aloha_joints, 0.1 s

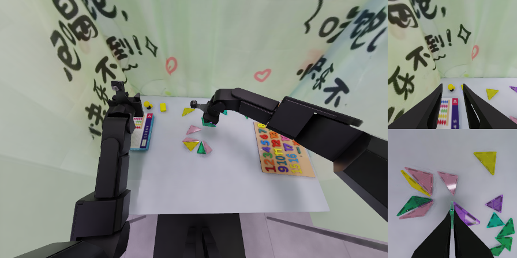R joints -49 20 71 -71 -47 28 63, 563 -33 105, 6 26 -96, 97 -23 0, 4. L joints 0 -10 2 111 1 1 -34, 574 266 275, 98 8 -20, 5 -99 -15, 40. Torso joints 30. Base. Camera 219 25 627, 50 1 -87, 0 -100 -1
[0.001, -0.169, 0.036, 1.942, 0.009, 0.015, -0.586, 0.40, -0.851, 0.346, 1.247, -1.239, -0.827, 0.494, 1.098, 0.04, 0.030, 0.000, 0.000, 0.000]

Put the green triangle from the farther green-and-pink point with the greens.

[0.001, -0.169, 0.036, 1.942, 0.009, 0.015, -0.586, 0.39, -0.848, 0.355, 1.224, -1.217, -0.848, 0.518, 1.017, 0.00, 0.030, 0.000, 0.000, -0.001]
